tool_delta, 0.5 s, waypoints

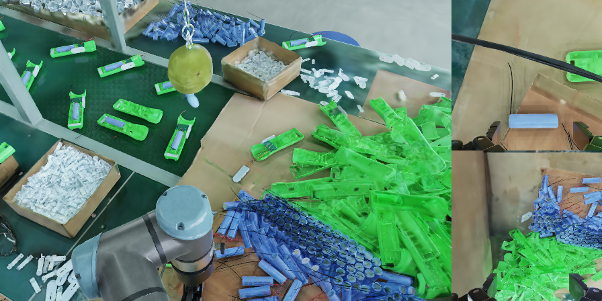R 342 356 63, 23 88 42, -90 3 43, 87. L -57 727 239, 0 100 0, 11 0 99, 87. Camera 773, 0 77 64, 100 0 0

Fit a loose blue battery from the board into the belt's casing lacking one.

R500500500500500500501 L502499508500500500492
